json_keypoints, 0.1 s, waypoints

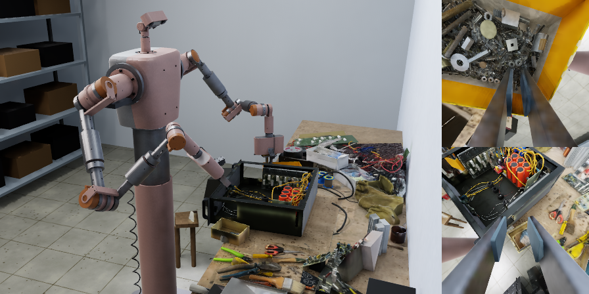R 453 -294 211, 44 47 -77, 73 -68 0, 27. L 476 295 34, 6 -9 -99, -83 -56 0, 9. Camera 941 -1678 879, -32 88 -34, 94 34 0
{"right": {"points": [400.3, -350.3, 302.8, 436.0, -278.3, 210.7, 470.2, -310.0, 211.0]}, "left": {"points": [468.8, 306.1, 153.6, 464.1, 287.1, 34.3, 487.9, 303.4, 34.3]}}

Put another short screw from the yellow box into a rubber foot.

{"right": {"points": [401.0, -350.0, 303.4, 436.0, -278.0, 211.0, 469.9, -309.8, 210.8]}, "left": {"points": [468.3, 306.6, 149.9, 463.9, 287.7, 30.6, 487.0, 303.3, 30.6]}}
